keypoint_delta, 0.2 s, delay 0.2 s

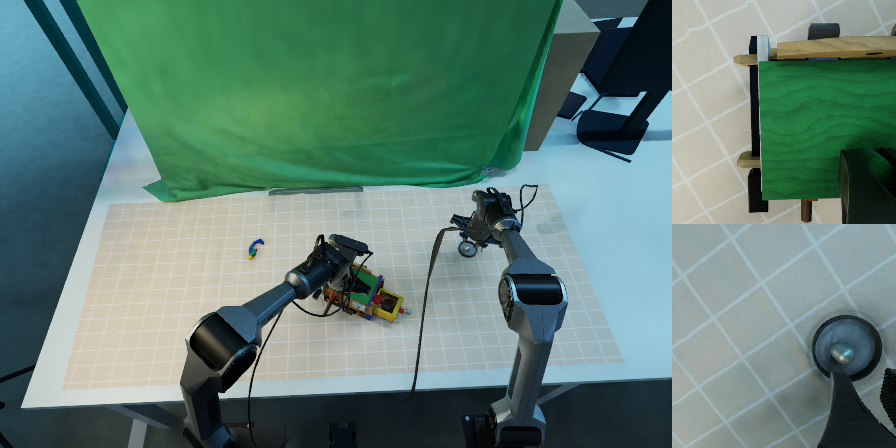R 349 962 590, 5 98 19, 85 6 -53, 23. L 2 917 439, 12 96 24, 90 -1 -43, 14. Camera 1027, -2 83 56, 100 2 0

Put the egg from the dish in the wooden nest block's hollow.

R500502500498501496505500491 L500500500487500506512500494
